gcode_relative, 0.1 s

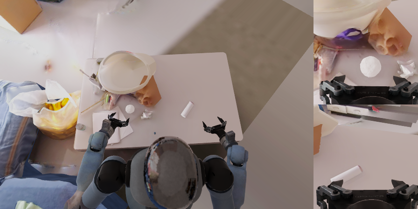R 305 -326 170, 79 21 -58, 28 -96 3, 103. L 355 266 110, 68 -28 -68, -38 -92 0, 103. Camera 43 33 1218, 33 -1 -94, -1 -100 0

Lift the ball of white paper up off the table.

T2 G91 G1 X2.2 Y-1.1 Z-2.8 A0.3 B0.1 C-0.2 S103.4
